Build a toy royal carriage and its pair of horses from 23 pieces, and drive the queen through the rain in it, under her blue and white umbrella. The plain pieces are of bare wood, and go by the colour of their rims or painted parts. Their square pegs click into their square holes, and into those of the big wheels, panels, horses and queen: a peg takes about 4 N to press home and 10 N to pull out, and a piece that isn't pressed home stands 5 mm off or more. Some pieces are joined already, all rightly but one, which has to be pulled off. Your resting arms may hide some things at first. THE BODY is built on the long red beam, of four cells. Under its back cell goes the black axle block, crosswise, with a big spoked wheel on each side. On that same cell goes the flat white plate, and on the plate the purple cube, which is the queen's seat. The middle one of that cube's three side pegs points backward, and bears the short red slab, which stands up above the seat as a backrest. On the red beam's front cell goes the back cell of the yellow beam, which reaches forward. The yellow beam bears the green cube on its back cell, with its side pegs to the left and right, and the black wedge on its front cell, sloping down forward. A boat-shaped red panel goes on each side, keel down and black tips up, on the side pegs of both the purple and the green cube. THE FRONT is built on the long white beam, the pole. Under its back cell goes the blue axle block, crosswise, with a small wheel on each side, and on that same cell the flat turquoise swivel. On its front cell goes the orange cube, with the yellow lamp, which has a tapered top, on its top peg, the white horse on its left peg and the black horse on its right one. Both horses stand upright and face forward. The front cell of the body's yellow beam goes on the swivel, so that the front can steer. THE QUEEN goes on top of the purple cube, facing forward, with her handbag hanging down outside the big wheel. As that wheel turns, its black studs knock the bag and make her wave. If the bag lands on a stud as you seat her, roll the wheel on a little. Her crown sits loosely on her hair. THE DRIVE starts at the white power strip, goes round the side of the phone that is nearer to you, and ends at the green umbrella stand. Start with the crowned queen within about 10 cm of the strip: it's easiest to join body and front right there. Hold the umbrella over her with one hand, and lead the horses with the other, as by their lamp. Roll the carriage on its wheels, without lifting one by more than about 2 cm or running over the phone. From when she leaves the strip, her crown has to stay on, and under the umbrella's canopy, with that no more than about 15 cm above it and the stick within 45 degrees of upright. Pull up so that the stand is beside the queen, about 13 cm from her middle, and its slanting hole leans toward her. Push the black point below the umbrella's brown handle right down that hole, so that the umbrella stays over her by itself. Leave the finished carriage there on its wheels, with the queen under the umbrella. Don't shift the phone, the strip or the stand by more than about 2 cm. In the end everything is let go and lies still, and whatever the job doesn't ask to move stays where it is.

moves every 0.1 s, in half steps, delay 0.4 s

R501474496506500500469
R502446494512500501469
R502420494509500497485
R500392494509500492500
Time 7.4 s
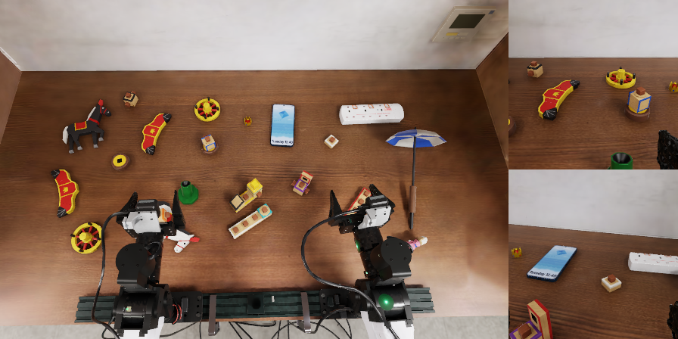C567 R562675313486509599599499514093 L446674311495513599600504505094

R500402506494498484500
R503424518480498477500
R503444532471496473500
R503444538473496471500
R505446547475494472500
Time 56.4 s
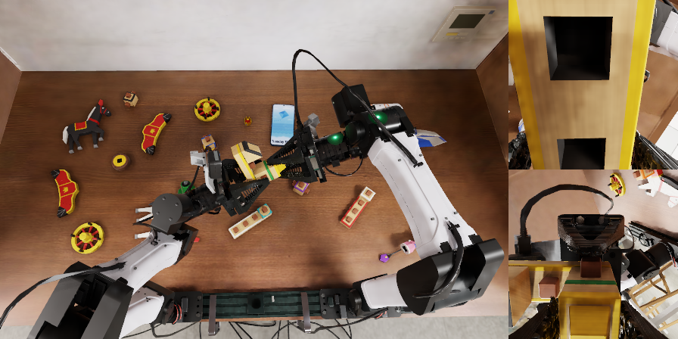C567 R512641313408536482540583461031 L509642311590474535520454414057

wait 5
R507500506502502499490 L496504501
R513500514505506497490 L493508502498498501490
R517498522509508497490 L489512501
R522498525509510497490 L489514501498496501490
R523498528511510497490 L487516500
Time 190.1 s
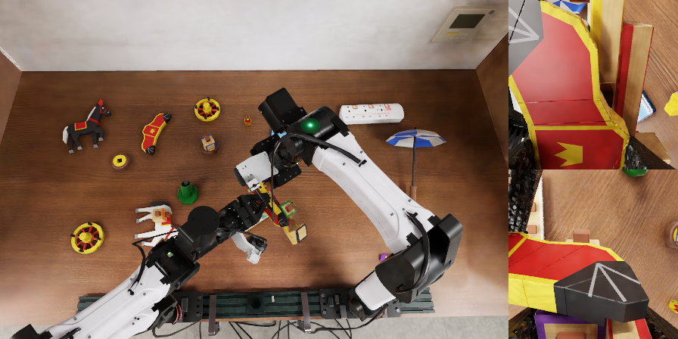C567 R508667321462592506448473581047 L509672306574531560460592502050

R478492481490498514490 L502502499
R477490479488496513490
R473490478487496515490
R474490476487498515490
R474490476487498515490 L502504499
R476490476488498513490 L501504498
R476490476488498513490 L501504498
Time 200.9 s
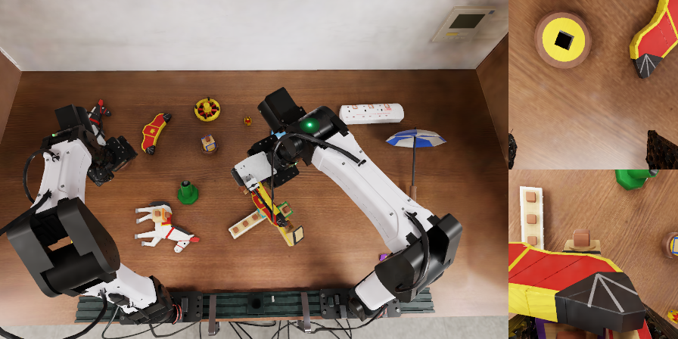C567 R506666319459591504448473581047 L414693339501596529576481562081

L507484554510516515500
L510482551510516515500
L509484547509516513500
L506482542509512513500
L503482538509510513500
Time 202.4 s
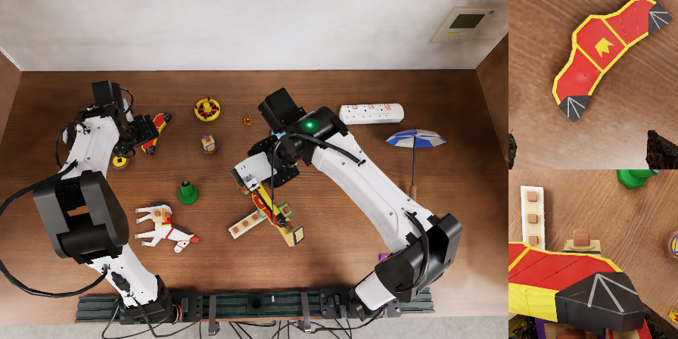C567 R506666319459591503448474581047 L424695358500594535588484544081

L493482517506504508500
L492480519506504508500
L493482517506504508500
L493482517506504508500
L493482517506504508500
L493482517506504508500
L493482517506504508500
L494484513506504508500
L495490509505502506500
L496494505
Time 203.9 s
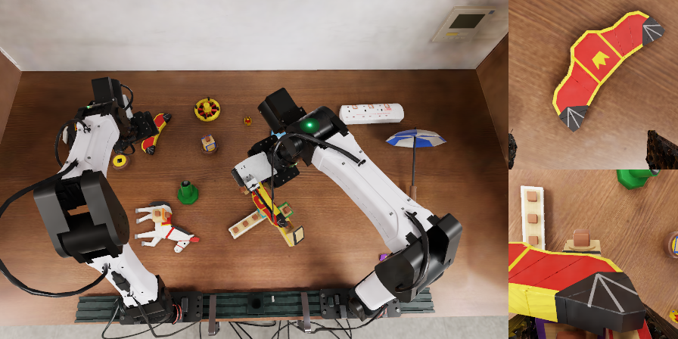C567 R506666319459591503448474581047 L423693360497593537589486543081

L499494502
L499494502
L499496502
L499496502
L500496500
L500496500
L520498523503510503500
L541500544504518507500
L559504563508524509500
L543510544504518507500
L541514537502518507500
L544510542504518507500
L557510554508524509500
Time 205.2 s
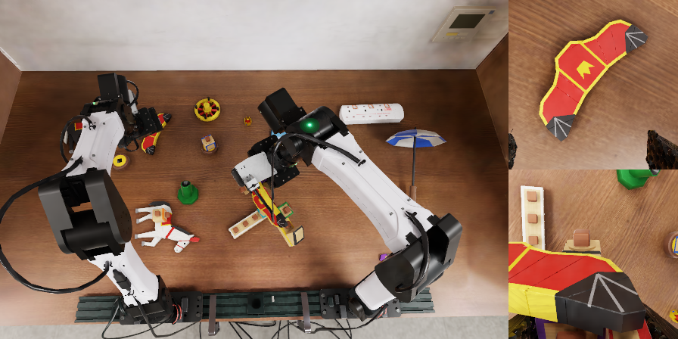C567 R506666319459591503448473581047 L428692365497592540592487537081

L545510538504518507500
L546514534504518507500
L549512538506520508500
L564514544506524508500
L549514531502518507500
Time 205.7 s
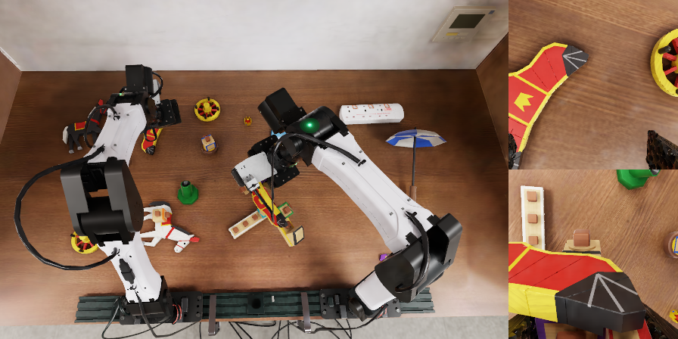C567 R506666319459591503448473581047 L439694375499589545597490522081

L550516529504518507500
L551514532506518508500
L557516533506520508500
L549516525504516507500
L537518521503512505500
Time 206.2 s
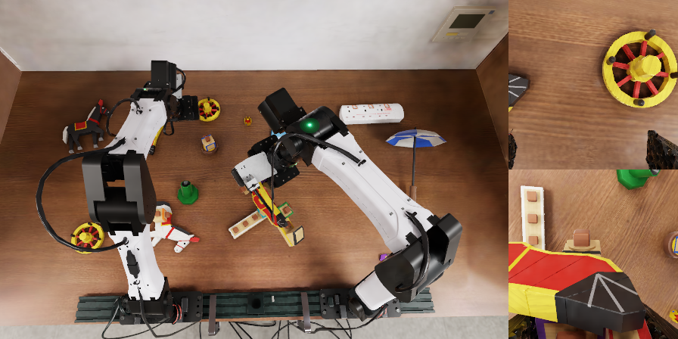C567 R506666319459591503448473581047 L451695382502587548600494507081

L527516521503510505500
L523516519503508503500
L522518517501508502500
L517516513501506502500
L511518514
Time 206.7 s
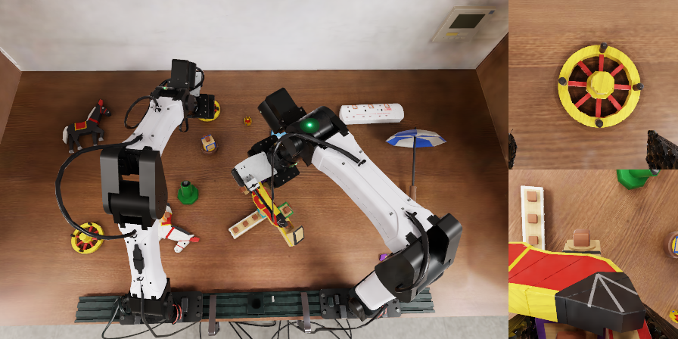C567 R506666319459591503448473581047 L462697387504585552600498496081

L505518512
L500522513
L500522513
L501520511
L500514506
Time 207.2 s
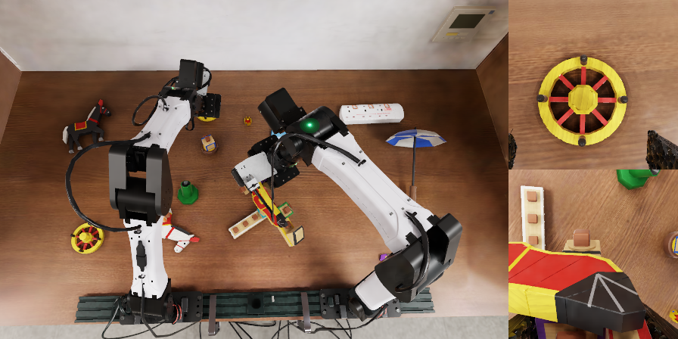C567 R506666319459591503448473581047 L466699390505584554600499491081

L499510504
L499506504
L499508504
L499508502
L499508502
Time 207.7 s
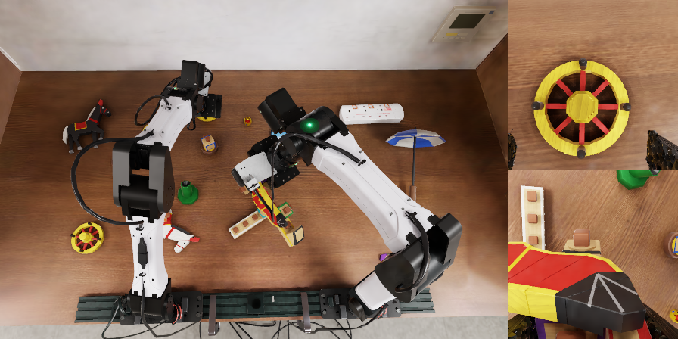C567 R506666319459591503448473581047 L466702392505584553600500491081

L499508502
L499508502
L499508502
L499508502
L499508502
L499508502
L500506500
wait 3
L499514510502500501460
L501524517504502499460
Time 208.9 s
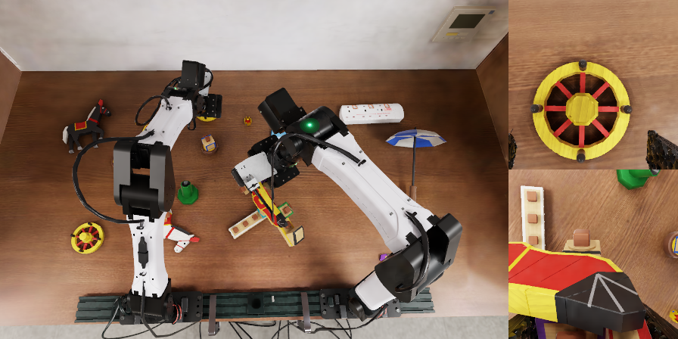C567 R506666319459591503448473581047 L466702392505584553600500491081

L501530519504502499481
L499530512
L497524510502500499500
L499518512
L497516510502500499500
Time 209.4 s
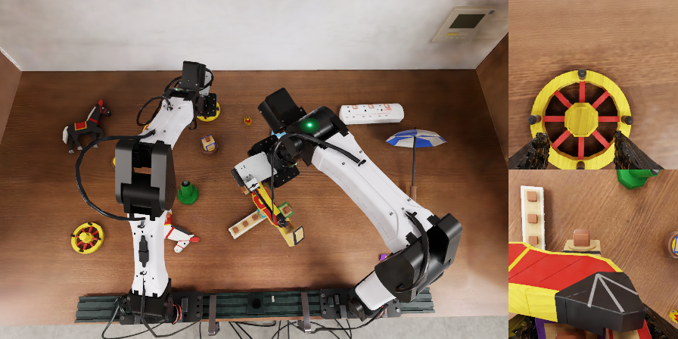C567 R506666319459591503448473581047 L466704394505583556600500491042

L496516505
L496514505502500499500
L495512509
L496514507
L494518498
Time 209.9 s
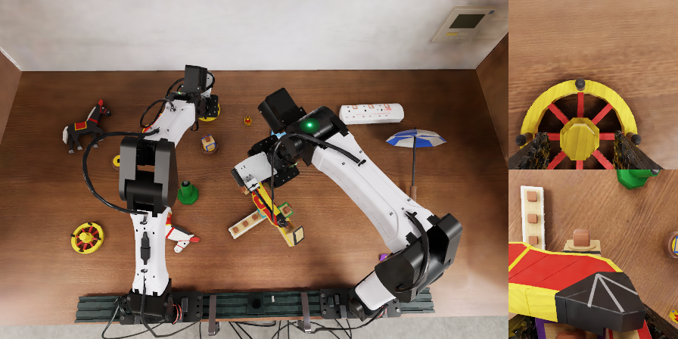C567 R506666319459591503448473581047 L467708397506582557600500490041

L494512500
L494502500
L496500501
L494500500
L496500501
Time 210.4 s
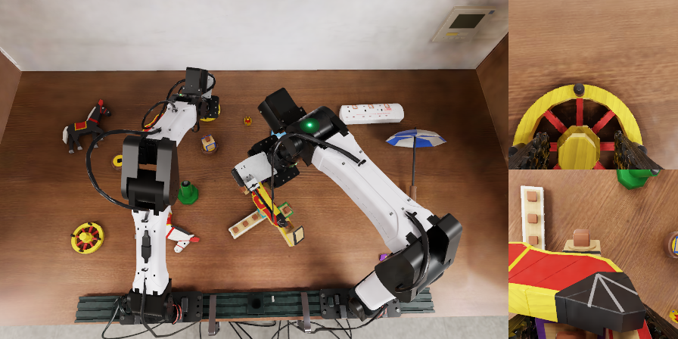C567 R506666319459591503448473581047 L467710398506581558600500490041

L496502501
L496500501
L494500500
L496502501
L496500501
L494502500
L494502500
L494502500501500498460
L494502500500500500460
L494502498500500500483
L494504498500500500483
L494504498498500499483
L495504496
L494504498
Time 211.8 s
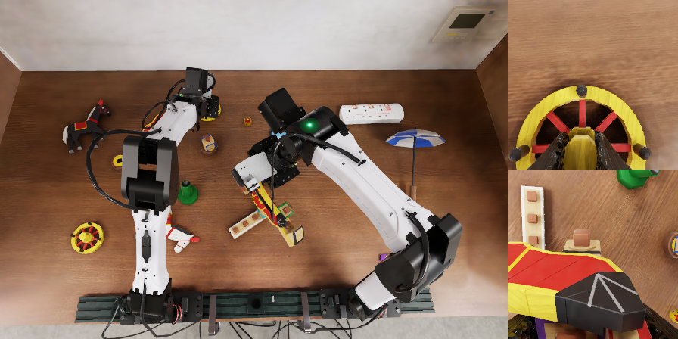C567 R506666319459591503448473581047 L467710398506581559600500490018

L494504498
L494504498
L495502496
L494502498
L495502496
L495502496
L495502496
L495502496
L494502498
L494502498
L494502498
L494502498
R511506518494508507490 L494476498502500499490
R525514535490514514490 L494450498505500497490
R534520546486518519490 L507424492509504492490
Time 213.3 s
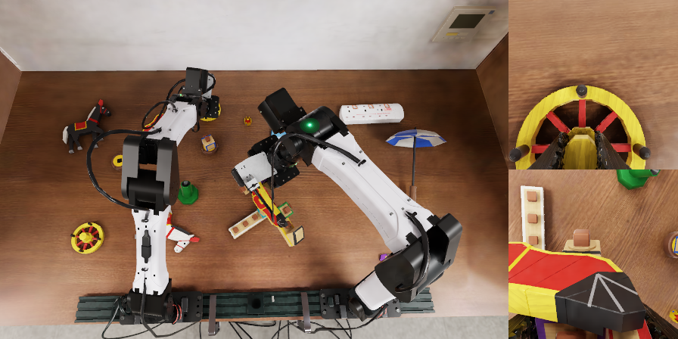C567 R506666319459591503448473581047 L467710399506581559600500490018

R534524541484518520490 L517398486514506489490
R526522533484514520490 L523380484517508484490
R524524530483512522490 L537374473521512479490
R526526531483512522490 L548384464521514477490
R526530533482512524490 L555398456518516474490
R528530531482512524490 L561406447517518472490
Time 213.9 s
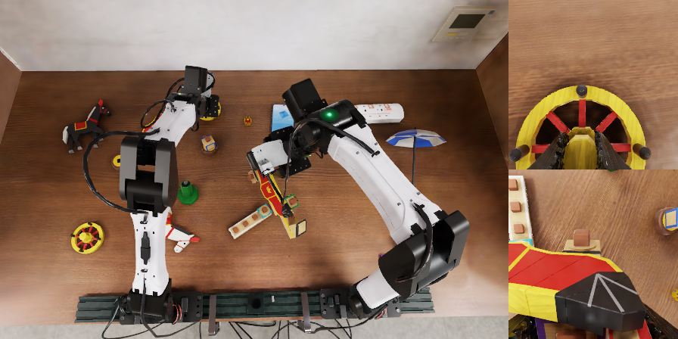C567 R513668327451587505461473588047 L467706398507580559599499489018

R531528530482514524490 L563408441517520470490
R531526530484512525490 L560410437517520470490
R528524527486512525490 L560414432517520472490
R525522522486510525490 L561418426517522472490
R523522519487510523490 L560424424517522472490
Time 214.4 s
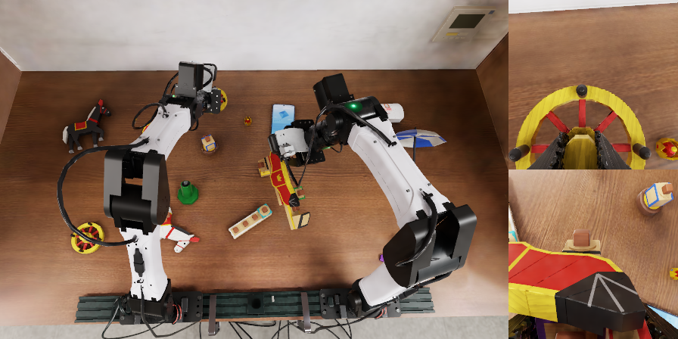C567 R522670335440580507476474594047 L474690392521571567597490480018

R518518516489506522490 L558430417515524471490
R513518512490506518490 L555434412514524473490
R510518509491504516490 L553438411514524473490
R502518507490502512490 L552444407514526473490
R497518503491500510490 L550450402512526474490
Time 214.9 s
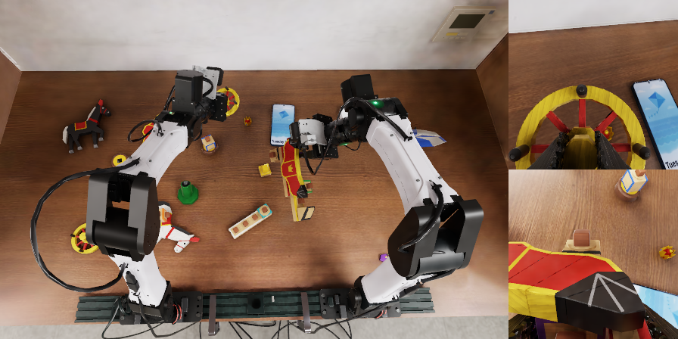C567 R530671341432572512490475596047 L484677381539558571592479467018

R491518502491498508490 L548456402511526476490
R491516502492498506490 L548460400511528476490
R493518502492498506490 L545466397511528476490
R493518502492498506490 L543472396509528478490
R493518502492498506490 L541480395508528479490
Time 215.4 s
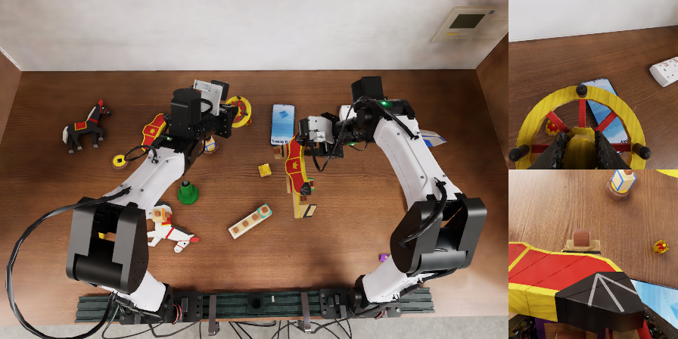C567 R533671342428569513495476597047 L492669366556544571583472452018

R493516502492498506490 L539486403508526481490
R496516501493498504490 L535492410507524483490
R495516503493498504490 L528494427504520487490
R495516503493498504490 L527500443501516490490
R495516503493498504490 L525502457501512490490
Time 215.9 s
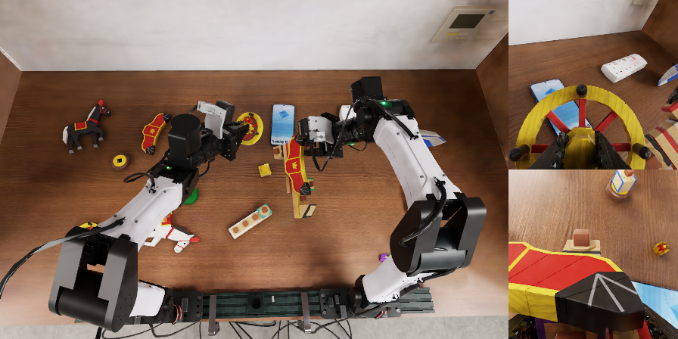C567 R533671342428568513495476597047 L500665350570530565571468437018

R495516503493500504490 L525506464500510492490
R496514501493500504490 L520512466498508493490
R496514501493500504490 L515516471495506494490
R496514501493498504490 L513520479495504496490
R496514501493498504490 L511524484494504498490
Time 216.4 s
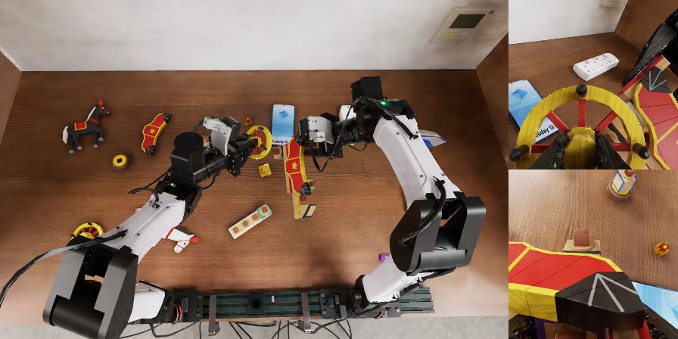C567 R533672342428568513494476597047 L505665341577523559563468430018

R495514503493500504490 L512528487494502498490
R495514503493500504490 L512528489494502498490
R496514501493500504490 L508524488492502498490
R496514501493500504490 L502520486492500500490
R496514501493500504490 L500512485494500498490
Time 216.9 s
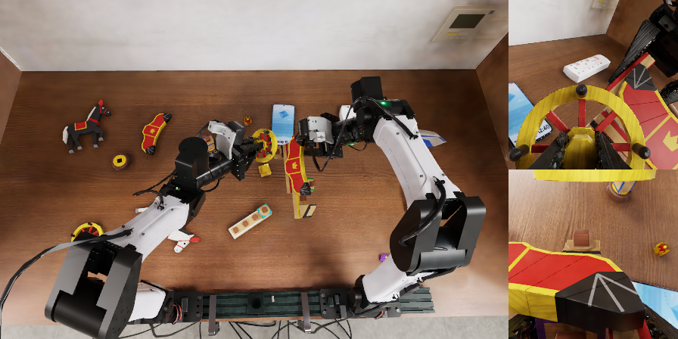C567 R533672342428568513494476597047 L508666339579520558561468427019

R496514501493500504490 L500512485
R496514501493500504490 L500512487
R496514501493500504490 L500512485
R496514501493500504490 L500512485
R496510501494500505490 L500512485
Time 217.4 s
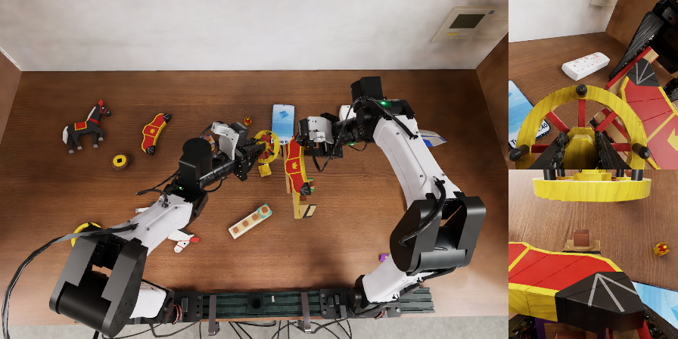C567 R533672342428568513494476597047 L509667339580521557561468427019

R498504501 L500512485
L500512485
L499508489
L500500494
L499496498
L499494498
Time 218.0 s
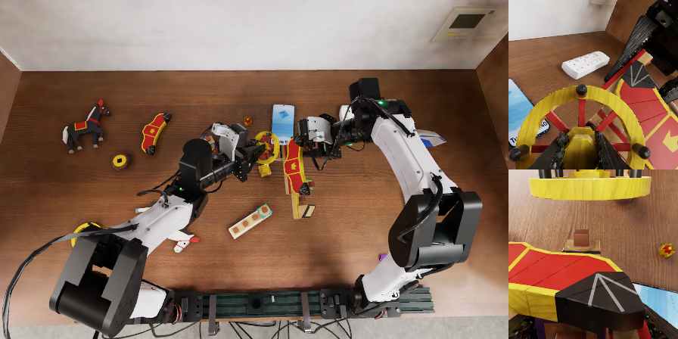C567 R532673342427567511494478597047 L509668339580521557560467427019

L499494498
L499494498
L499494498
L499494498
L499494498
L499494498
L501494498
L501492498
L501492498
R492502498 L501500498499500502490
R488504497498498499490 L502508499499498504490
R487504494 L502508499
R486504492495498496490 L502512499498498506490
R480502490495498496490 L502516499498498508490
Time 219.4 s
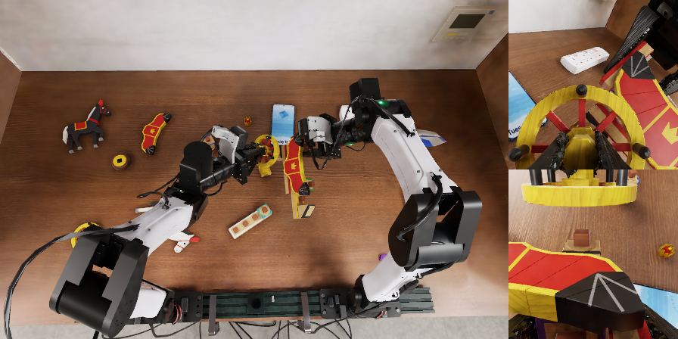C567 R532673343426567511495478597047 L509670338580522556560465428019

R480500490 L502514499498498508490
R482502490 L502512501500498506490
R483502493497498495490 L500512500502498507490
R485502494 L500510500502498507490
R489502495 L500510500502500507490
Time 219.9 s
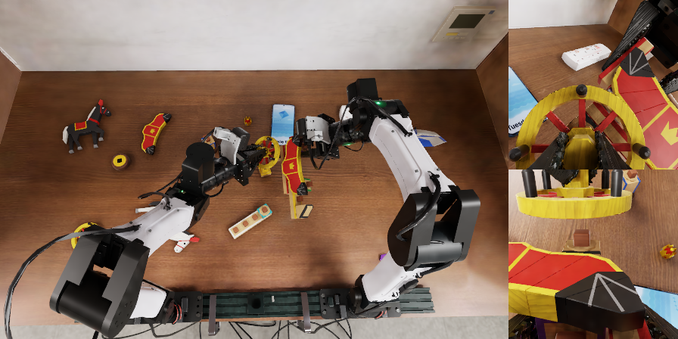C567 R531674342426567510495480598047 L510671337579524557562465430019

R495502496 L500506500
R495502496 L500506500
R495502496 L500506500
R495502496 L500504500
R495502496 L500504500
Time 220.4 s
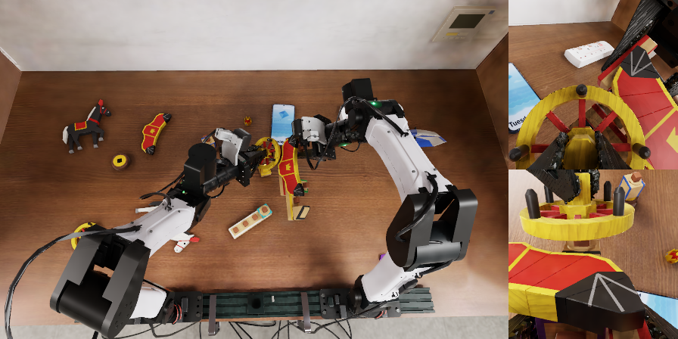C567 R529674341426567508495482598047 L510672337578526557563466430019

R495502496 L500504500
R497500497 L500504500
L500504500
hold
hold
hold
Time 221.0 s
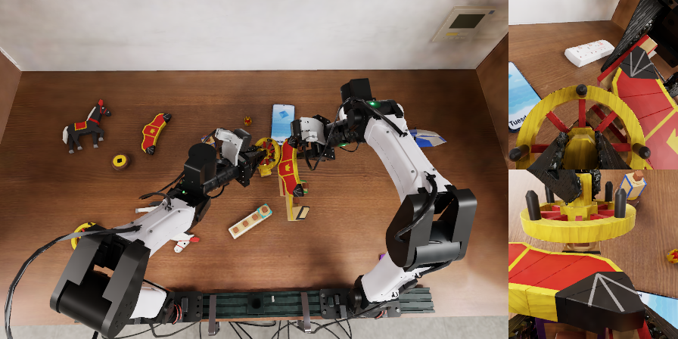C567 R528674341427568508494482598047 L510673337578526557563466430019

hold
R498496499
R500496500 L499502502
R500496500 L498506501499498502490
R499496502 L498506501
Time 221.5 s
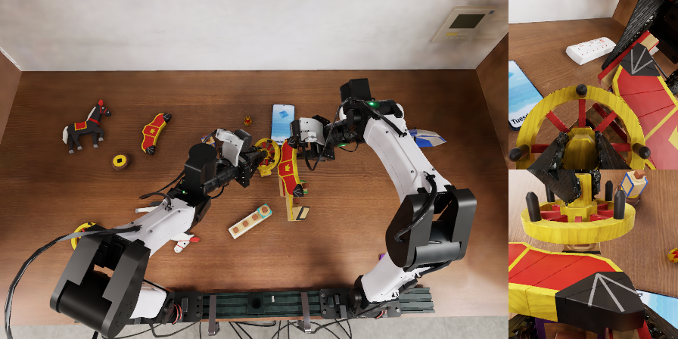C567 R528675341427568508494482598047 L510673337577527557563468430019

R499496502 L498506499
R499496502 L498504499
R500496500
R500496500
R500496500
R500496500
R500496500
